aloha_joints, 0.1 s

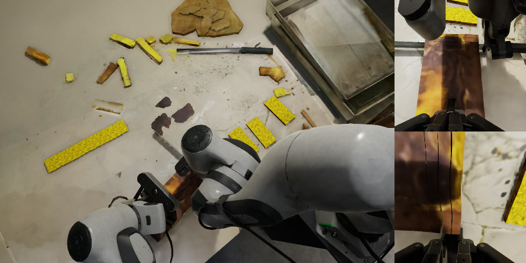R joints 65 13 -25 -149 23 143 6, 273 -68 21, -28 -6 -96, 21 -98 0, 17. L joints 62 30 -76 -163 -8 175 76, 336 74 59, -3 -51 -86, -98 -14 12, 1. Camera 233 58 943, 24 -19 -95, -61 -79 0
[1.079, 0.520, -1.333, -2.842, -0.143, 3.058, 1.335, 0.01, 1.134, 0.234, -0.442, -2.592, 0.407, 2.495, 0.112, 0.19]

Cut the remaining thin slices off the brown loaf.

[1.079, 0.520, -1.333, -2.842, -0.144, 3.058, 1.335, 0.01, 1.150, 0.228, -0.447, -2.583, 0.397, 2.483, 0.132, 0.00]
